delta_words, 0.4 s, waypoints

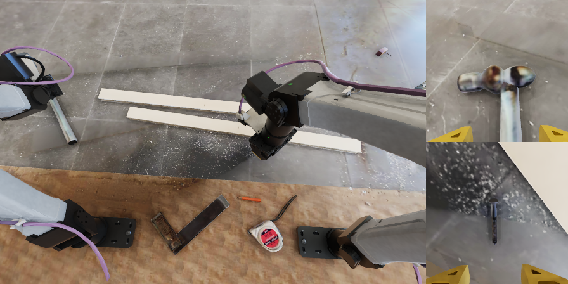R 140 510 177, 4 100 -2, 76 -2 65, 31. L -576 505 392, -60 54 59, 78 24 58, 39. Camera 577, -2 93 36, 100 2 0

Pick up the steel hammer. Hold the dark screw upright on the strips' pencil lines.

R left 1 down 18 tipnear 3 tipright 2 close 1 L left 2 down 18 tipnear 2 cw 1 tipright 1 close 1
